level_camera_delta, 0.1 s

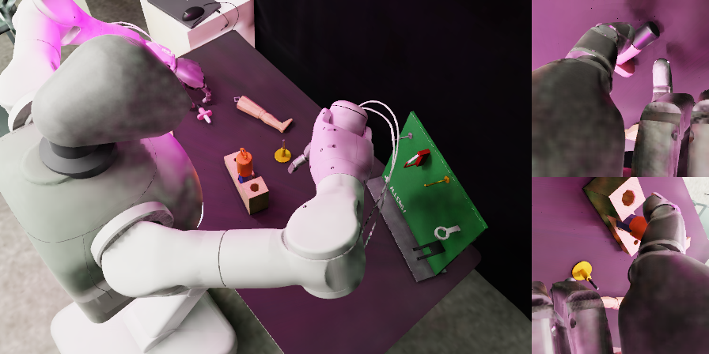R 104 920 577, -41 86 -30, -58 -50 -64, 94, tips -62 -44 199, -62 -157 197, -26 -78 97, -6 -81 91, 13 -87 80. L -223 1126 958, 4 100 -6, 86 0 50, 29, tips -49 79 193, -51 119 194, -28 80 95, -8 83 91, 11 89 81. Camera 1156, 0 86 51, 100 0 0

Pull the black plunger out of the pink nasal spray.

R500500500 L500502500500500500501
